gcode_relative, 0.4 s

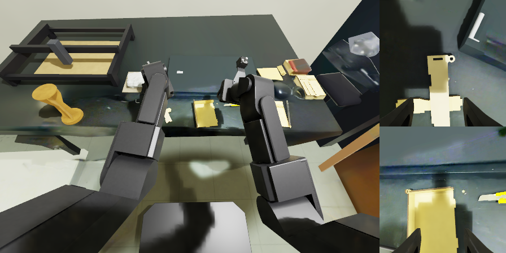R 598 -102 124, 56 27 -78, 4 -95 -30, 40. L 641 144 59, 23 7 -97, 35 -94 2, 47. Base. Camera 213 29 546, 52 -1 -86, -2 -100 0

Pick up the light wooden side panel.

T1 G91 G1 X0.0 Y0.0 Z0.0 A0.0 B0.0 C0.0 S40.2
T2 G91 G1 X0.2 Y-1.7 Z-14.1 A-1.4 B3.0 C2.1 S47.5
